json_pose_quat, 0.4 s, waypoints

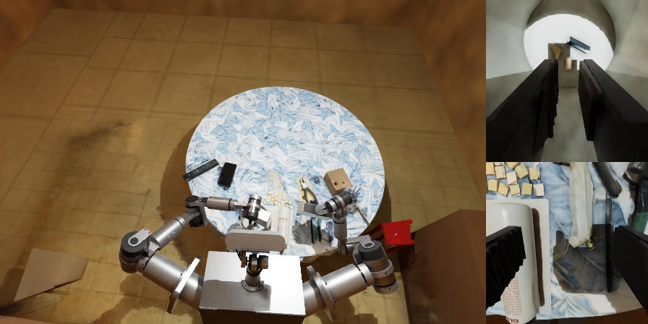R 318 -261 114, 22 11 -97, -12 -98 -14, 71. L 269 -1 99, -1 0 -100, -41 -91 1, 16. Camera -123 20 1351, 51 3 -86, 6 -100 -1
{"right": {"position": [0.318, -0.261, 0.114], "rotation": [0.064, -0.990, 0.065, -0.106], "gripper": 0.071}, "left": {"position": [0.269, -0.001, 0.099], "rotation": [0.002, 0.977, -0.212, -0.005], "gripper": 0.016}}

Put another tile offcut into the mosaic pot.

{"right": {"position": [0.319, -0.259, 0.116], "rotation": [0.064, -0.991, 0.063, -0.104], "gripper": 0.070}, "left": {"position": [0.297, 0.033, 0.177], "rotation": [0.006, 0.984, -0.180, -0.001], "gripper": 0.031}}
